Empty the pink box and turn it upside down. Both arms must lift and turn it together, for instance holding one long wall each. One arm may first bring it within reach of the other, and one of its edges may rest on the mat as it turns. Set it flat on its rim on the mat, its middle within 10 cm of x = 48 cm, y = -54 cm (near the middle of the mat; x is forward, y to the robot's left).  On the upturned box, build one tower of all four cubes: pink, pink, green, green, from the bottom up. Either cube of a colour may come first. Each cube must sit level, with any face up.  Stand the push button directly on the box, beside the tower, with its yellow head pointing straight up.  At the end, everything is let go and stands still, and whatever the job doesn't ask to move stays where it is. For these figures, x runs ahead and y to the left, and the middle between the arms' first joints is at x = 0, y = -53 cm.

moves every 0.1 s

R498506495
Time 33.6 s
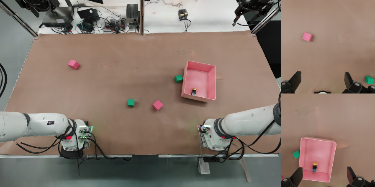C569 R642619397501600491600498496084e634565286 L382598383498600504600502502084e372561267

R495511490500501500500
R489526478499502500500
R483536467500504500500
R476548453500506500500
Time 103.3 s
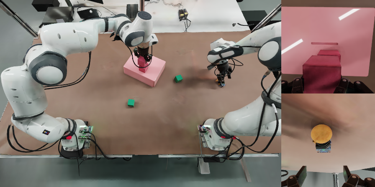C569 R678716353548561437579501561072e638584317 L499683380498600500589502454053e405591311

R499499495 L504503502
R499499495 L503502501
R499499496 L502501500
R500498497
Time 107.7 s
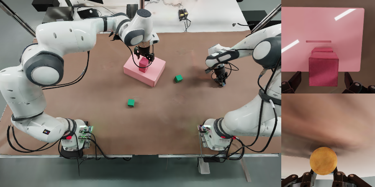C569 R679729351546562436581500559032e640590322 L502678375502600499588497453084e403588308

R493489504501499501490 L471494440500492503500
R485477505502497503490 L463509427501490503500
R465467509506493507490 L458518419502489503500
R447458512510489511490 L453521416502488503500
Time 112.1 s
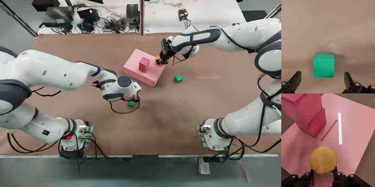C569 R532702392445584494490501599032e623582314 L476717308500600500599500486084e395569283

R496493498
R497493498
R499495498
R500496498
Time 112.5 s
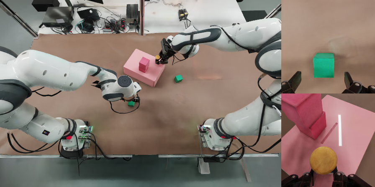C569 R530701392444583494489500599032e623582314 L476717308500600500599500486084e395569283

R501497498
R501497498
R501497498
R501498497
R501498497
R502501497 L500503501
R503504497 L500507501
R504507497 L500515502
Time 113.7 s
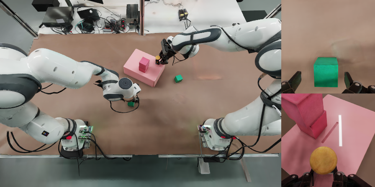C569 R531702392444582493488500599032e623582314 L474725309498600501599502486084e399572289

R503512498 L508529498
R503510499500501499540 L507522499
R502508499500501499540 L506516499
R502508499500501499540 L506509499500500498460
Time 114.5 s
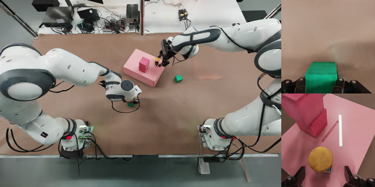C569 R531703392444582493489500599076e623583315 L475732309498600499599502486042e403577294

R506499499 L503500499500500498460
R510486500 L503500499500500498460
R515475501 L503501499500500498460
R520460500 L503496498
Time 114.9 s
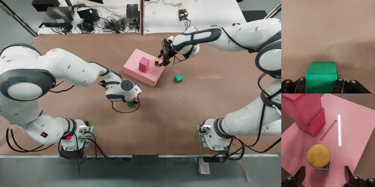C569 R532703393444582494490500599076e624583314 L475732309498600499599502486042e403577294

R524449497 L502490498
R530451491500498496500 L502476501
R535459485500497494500 L502462503500501498490
R545483472501495487500 L502442513500503498490
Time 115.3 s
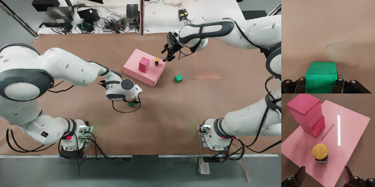C569 R539689394444583494489499599076e626576306 L478729309500600498599500486042e401576293

R555504462501493481500 L501428523501505499490
R567525453503490474505 L503417535502508500490
R574537448504489469505 L504413541502509500490
R577542446506489467509 L508415544502510500490
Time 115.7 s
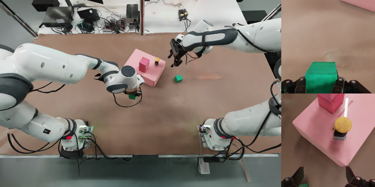C569 R556696383464593492478500597081e626571298 L480707321499600500598501480042e394569285

R576542447508490467500 L512419544500511499490
R567540453509491471500 L516428548499511499490
R560538459509492475500 L521436551498511498490
R544532471507495482500 L525445557497511498490
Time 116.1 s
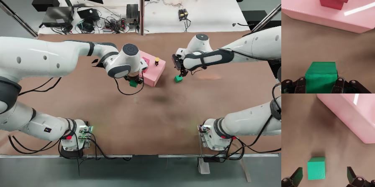C569 R574711370491600495468502595085e624569294 L484685337498600503596503472042e391567282

R531527482505497488500 L529452563496511498490
R519514491504499493500 L533459568495511498490
R511506498503499495500 L536464573495512498490
R506502501502500497500 L538468573495512498490
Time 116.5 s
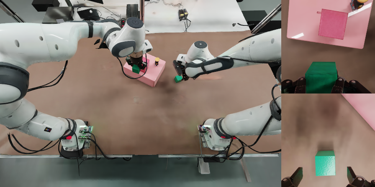C569 R579716366497600497466502594085e624569294 L490670357498600503593503464042e394572292

R504500502502500497500 L539470572495512498490
R504500501502500497500 L536480560496511498490
R504500501502500497500 L534489548497510498490
R504500501502500497500 L527506530497509498490
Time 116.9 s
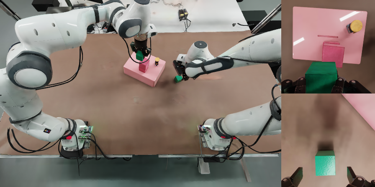C569 R579716366497600497466502594085e624569294 L496663375499600501591502459042e400582305

R504500501502500497500 L521518516497507498490
R504500501502500497500 L514522506498506499490
R503500501 L509521501499506499490
L508512500500505498490
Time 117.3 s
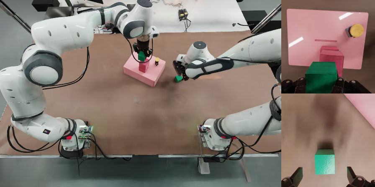C569 R580716367499600499466501594085e624569294 L499670379498600499590501457042e404589310

L508503500500505498490
L506499499500505498490
L506497499501505498490
L506497499501505498490
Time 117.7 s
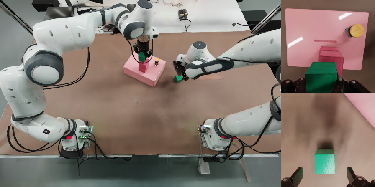C569 R580716367500600499466501594085e624569294 L499672379498600499590501457042e404590310

L506497499501505498490
L506497499500505498490
L506497499500505498490
L505498499500504498490
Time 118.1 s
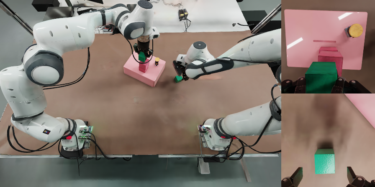C569 R580716367500600499466501594085e624569294 L500671379498600499590501456042e404590310

L504498500500503498490
L504498500500503498490
L504498500500503498490
L504498499500503498490
L504498499500503498490
L503498499500503498490
L503498499500503498490
L503498499500503499490
L503498498500503499490
L503498498500503499490
L503498499500503499490
L502498499500503499490
L502498499500503499490
L502498499500503499490
L502498499500503499490
L502498499500503499490
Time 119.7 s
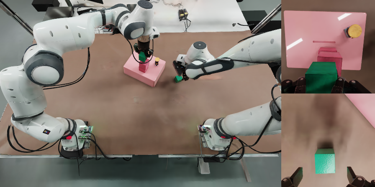C569 R580716367500600499466501594085e624569293 L500671379499600499589501455042e404590310

L502498499
L502498499
L501498499
L501498498
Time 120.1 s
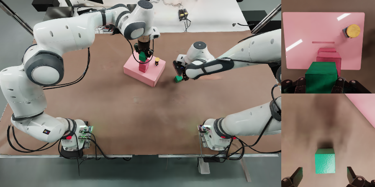C569 R580716367500600499466501594085e624569293 L501671379499600500588500453042e404590310

L500498499
L500498499
R500504500 L504501496
R499507501 L508503492
R499516501500499500500 L508506492
R498525502500498501500 L506508494
R497533503 L503511497
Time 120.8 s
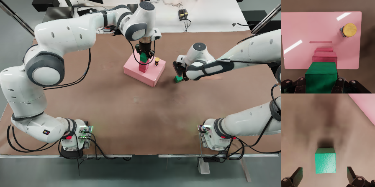C569 R581718366501600501465500594085e624569294 L503672378499600500588501452042e405590309

R495540503498497501500 L501513498
R494540504498498501500 L501515499
R493538505498498502500 L501515498
R493532507 L501512498
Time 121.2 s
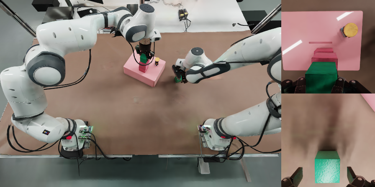C569 R581725365501600501463500593085e623572300 L503674378499600500588501452042e406590310

R493526508 L501509498
R494520508498500501460 L501507498499498499540
R494515508499500501460 L501505498499498499540
R494512508499500501460 L500505498499498499540
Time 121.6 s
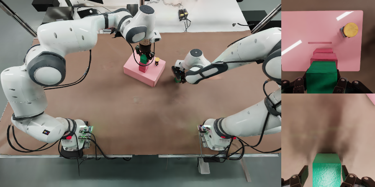C569 R581729366500600500462500593058e622574303 L503675378500600500587500452055e406590310

R494511508499500500460 L500504498499498500535
R495511507499500500460 L500499498499498500523
R495511507499500500460 L500494498499498500511
R495512506498500501460 L500482498
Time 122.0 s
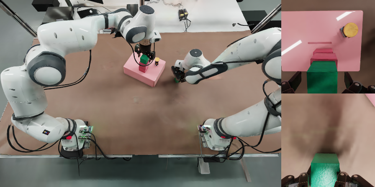C569 R581729366501600501462500593042e622574303 L503675378500600500588500452084e406590310

R496512506498500501460 L500469498
R496507506 L492459495
R496501505 L485453491
R495486504498502501490 L465458484
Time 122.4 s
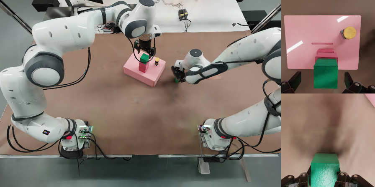C569 R580729366500600501462499593042e622574302 L502666379500600502588501453084e404588308

R493471503498503501490 L448465478
R486450503498507501490 L425476472497500500500
R481433502498510500490 L408485468
R474420503498513500490 L399491464
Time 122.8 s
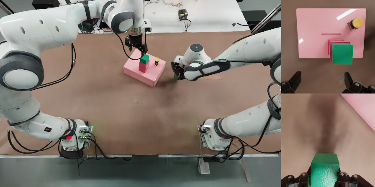C569 R576717367500600501470499595041e622570295 L486657376501600499588498452084e394577299

R468414503498516500490 L395494462
R464413503498519501490 L396495460
R460415503498520501490 L398495460
R455420503497520502490 L402495461
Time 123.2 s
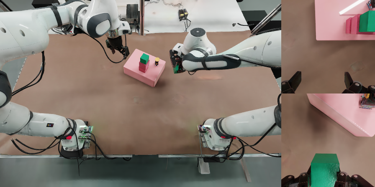C569 R567691369502600503488497599041e622564280 L458655368500600498587498452084e383565278

R450425504497520503490 L406494464
R440434506496520503490 L420495468
R433442508495520503490 L434496472
R422452510495520503490 L460498479
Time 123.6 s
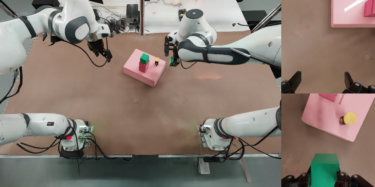C569 R552668369502600505509495599041e621564276 L434653361499600499588501452084e380561259

R415461513494519504490 L480500485
R410468518494519503490 L494501489
R409473522494519502490 L500502492
R410476525493519502490 L501502494
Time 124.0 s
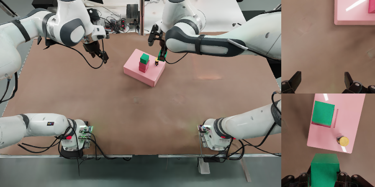C569 R529654370501600505529494596041e615568286 L430653359498600500588501453084e380561254

R411477526493518502490 L502501494
R423488524493516502490 L502501494
R434498523494514502490 L502501494
R456516520494509502490 L502501494
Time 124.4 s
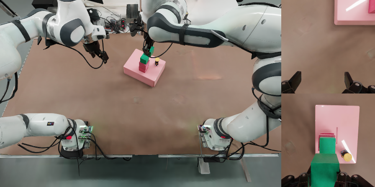C569 R508647373500600504544496590041e604577299 L430653359498600500588501453084e380561254

R472529517495506501490 L502501494
R487533514495503500490 L500500494
R494532512496501500490 L499499496
R495522511497500501490 L498499497
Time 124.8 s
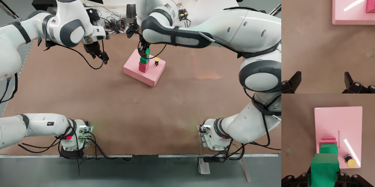C569 R504654375501600502547498588041e600582303 L431654358500600499588499453084e380562253

R495515510 L498498498
R495511508 L499499499
R496510508
R496510507
R496510507
R496510507
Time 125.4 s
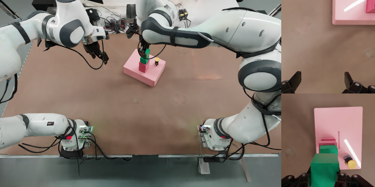C569 R504655375501600502547498588041e599583304 L431653358500600499588499453084e380562252

R496510507
R496510507
R496509507
R497507507
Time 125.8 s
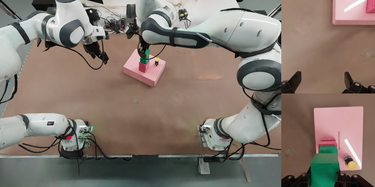C569 R503657376500600501547499588041e599584304 L431653358500600499588500453084e380562252

R497504505
R498500504
R498498503
R498498503
